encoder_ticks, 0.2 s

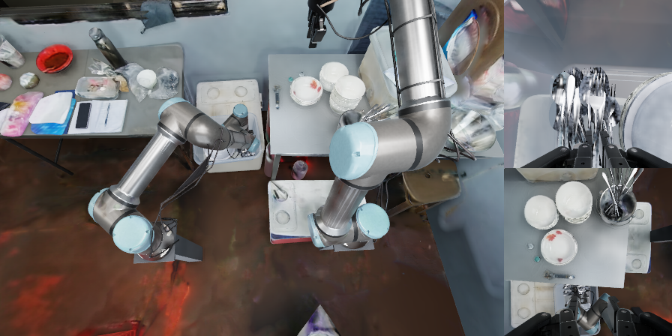R joints 95 -76 53 -67 -90 -85, 550 -222 467, -1 0 -100, -100 -1 1, 40. L joints 49 -16 74 -148 -90 -47, 623 31 -316, 0 0 -100, -11 99 0, 12. Camera -142 7 1076, 38 -1 -92, -6 -100 -1
3125,1183,2650,1289,1025,1076,40,2602,1866,2893,362,1024,1508,12

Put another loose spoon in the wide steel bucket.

3125,1183,2650,1289,1025,1076,40,2600,1873,2891,357,1024,1505,12
